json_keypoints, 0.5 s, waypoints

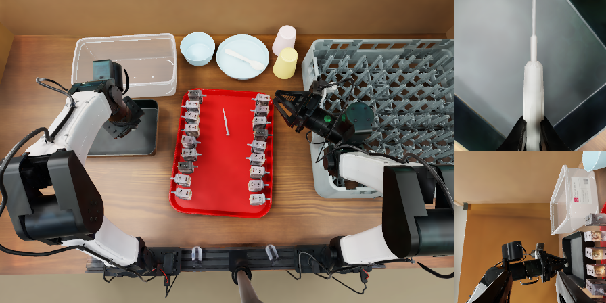R 386 -107 208, 57 82 -1, -1 0 -100, 34. L 374 307 87, 17 12 -98, 73 -69 4, 10. Camera 60 28 787, 31 -1 -95, -2 -100 0
{"right": {"points": [317.6, -205.9, 209.4, 386.6, -107.3, 235.0, 385.9, -107.5, 181.2]}, "left": {"points": [353.6, 293.2, 204.9, 384.9, 297.0, 88.1, 363.0, 317.7, 86.8]}}

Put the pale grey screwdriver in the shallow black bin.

{"right": {"points": [319.4, -206.6, 206.8, 387.9, -107.4, 231.6, 386.3, -107.6, 177.1]}, "left": {"points": [362.4, 301.4, 194.2, 389.5, 316.2, 77.8, 375.2, 330.1, 78.0]}}
